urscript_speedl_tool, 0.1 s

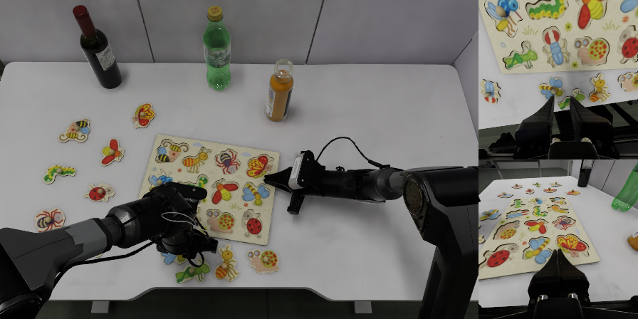R 79 830 350, -85 47 24, 28 0 96, 0. L -105 791 186, -3 100 -3, 98 2 -21, 27. Camera 847, 1 90 43, 100 -1 0

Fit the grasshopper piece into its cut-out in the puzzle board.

speedl(in_tool([0.000, 0.000, 0.000, 0.00, 0.00, 0.00]), a=5) # right
rq_move(255) # right
speedl(in_tool([-0.049, 0.031, 0.009, 0.01, -0.01, -0.07]), a=5) # left
rq_move(183) # left
